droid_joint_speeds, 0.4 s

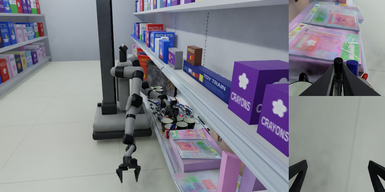R joints 2 49 64 -7 16 0 -12, 17 -779 -47, 3 -76 -65, -95 -21 21, 89. L joints -8 -25 -63 -66 -1 21 -20, 378 -425 148, 9 -94 -33, -99 -11 3, 11. Torso joints 11. Base. Camera -27 -1802 850, 12 93 -34, 99 -13 0

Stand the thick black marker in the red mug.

[0.00, 0.00, 0.00, 0.00, 0.00, 0.00, 0.00, 0.01, 0.02, -0.01, 0.00, 0.06, -0.03, -0.08, -0.01, 0.71, 0.000, 0.000, 0.000, 0.000]
